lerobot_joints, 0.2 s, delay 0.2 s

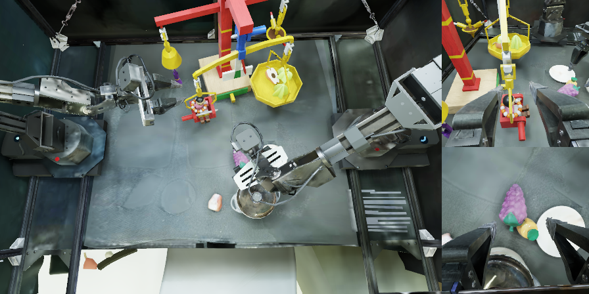R joints 26 13 21 -35 60 104, -76 -86 83, 44 23 -87, 52 -85 4, 63. L joints 9 -24 62 -16 -24 14, 82 101 219, 24 -94 -25, -97 -25 0, 32. Camera -257 -3 828, 29 0 -96, -2 -100 0
{"right_j1.pos": 26.0, "right_j2.pos": 12.8, "right_j3.pos": 20.9, "right_j4.pos": -34.7, "right_j5.pos": 60.2, "right_j6.pos": 104.0, "right_grip.pos": 99, "left_j1.pos": 8.5, "left_j2.pos": -24.4, "left_j3.pos": 61.7, "left_j4.pos": -16.3, "left_j5.pos": -23.9, "left_j6.pos": 14.4, "left_grip.pos": 51}

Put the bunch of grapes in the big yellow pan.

{"right_j1.pos": 24.9, "right_j2.pos": 13.6, "right_j3.pos": 20.9, "right_j4.pos": -36.0, "right_j5.pos": 58.0, "right_j6.pos": 106.3, "right_grip.pos": 100, "left_j1.pos": 8.5, "left_j2.pos": -24.4, "left_j3.pos": 61.7, "left_j4.pos": -16.3, "left_j5.pos": -23.9, "left_j6.pos": 14.4, "left_grip.pos": 50}
